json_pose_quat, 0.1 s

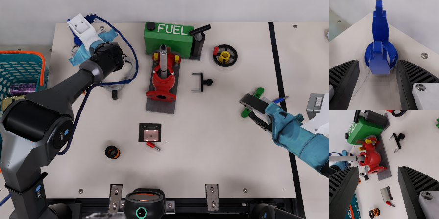R 259 -210 198, 68 45 -59, -30 -57 -77, 53. L 535 251 42, 58 53 -62, 66 -75 -1, 51. Camera 106 -15 709, 28 1 -96, 0 -100 -1
{"right": {"position": [0.259, -0.210, 0.198], "rotation": [0.361, -0.841, 0.294, -0.276], "gripper": 0.053}, "left": {"position": [0.535, 0.251, 0.042], "rotation": [0.160, -0.843, -0.316, -0.405], "gripper": 0.051}}

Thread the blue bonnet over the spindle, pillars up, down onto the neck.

{"right": {"rotation": [0.361, -0.841, 0.293, -0.275]}, "left": {"position": [0.541, 0.251, 0.040], "rotation": [0.151, -0.841, -0.320, -0.410], "gripper": 0.053}}
